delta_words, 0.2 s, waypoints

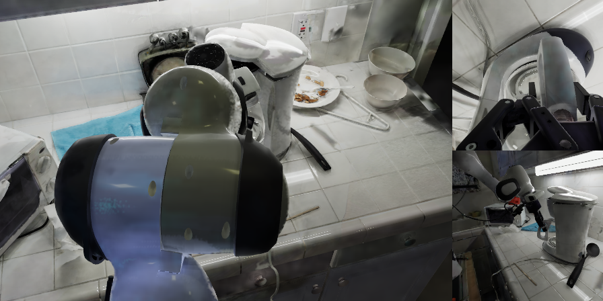R 3 763 781, 12 91 39, -95 -1 31, 48. Camera 908, 0 73 68, 100 0 0

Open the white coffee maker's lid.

R left 6 up 42 near 20 tipaway 0 open 1
